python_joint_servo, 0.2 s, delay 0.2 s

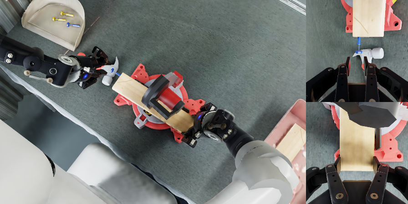R joints -86 -21 141 -76 23 -24 7, 399 -141 66, 0 34 -94, 100 4 1, 61. L joints -58 47 -99 -108 -71 -2 -49, 401 181 102, 56 -15 -82, -82 1 -57, 31. Camera 138 -179 1102, 24 16 -96, 56 -83 0
right.servo_j([-1.501, -0.365, 2.452, -1.323, 0.398, -0.421, 0.130])
right.gripper.move(0.061)
left.servo_j([-1.004, 0.825, -1.719, -1.884, -1.236, -0.034, -0.859])
left.gripper.move(0.031)

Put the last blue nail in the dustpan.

right.gripper.move(0.020)
left.servo_j([-0.967, 0.790, -1.690, -1.850, -1.265, -0.049, -0.836])
left.gripper.move(0.032)
